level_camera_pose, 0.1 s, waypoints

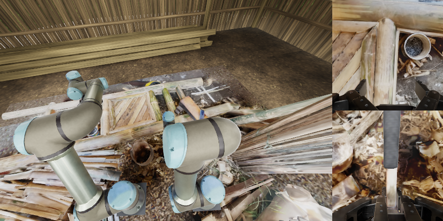R 4 938 464, 0 100 -1, -95 0 -33, 19. L -588 771 668, 1 100 -1, -94 0 -33, 87. Camera 1030, -2 77 63, 100 2 0
R501735366500600499405500467019 L353693417501600499406500467087

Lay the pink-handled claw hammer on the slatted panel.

R501728366500600499405500468001 L350687415501600499406500466088
